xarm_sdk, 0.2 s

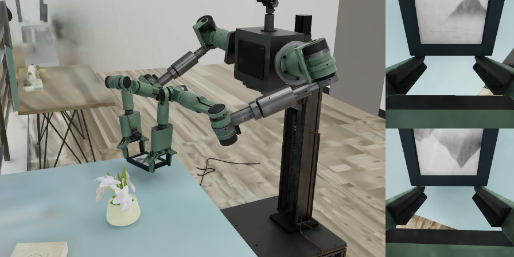R 597 -181 65, -4 11 -99, 95 33 -1, 75. L 540 -16 61, 3 -11 -99, -95 -33 1, 75. Base. Camera 1133 1575 857, -40 -85 -34, -91 42 0
right.set_servo_cartesian([596.8, -181.0, 65.0, -179.7, -6.7, 109.0])
right.set_gripper_position(850)
left.set_servo_cartesian([540.1, -15.9, 61.2, 179.6, -6.8, -70.9])
left.set_gripper_position(850)
base.move(0.0, 0.0, 0.0)

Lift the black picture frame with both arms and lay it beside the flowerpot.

right.set_servo_cartesian([596.8, -181.1, 65.1, -179.7, -6.7, 109.0])
base.move(2.6, 9.5, 1.1)
